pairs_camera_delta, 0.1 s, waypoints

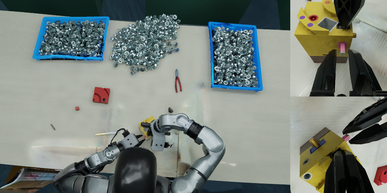R 16 157 1054, -37 38 85, -93 -17 -33, 0. L -14 183 1076, 76 -29 59, 51 82 -27, 15. Camera 1158, 1 -31 -95

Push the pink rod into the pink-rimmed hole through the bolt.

R: position x=+4 y=+1 z=+5 rotation rx=+0.0 ry=+1.4 rz=+0.1 | L: position x=-13 y=+6 z=-11 rotation rx=+4.3 ry=+6.1 rz=-1.7 grip=-1
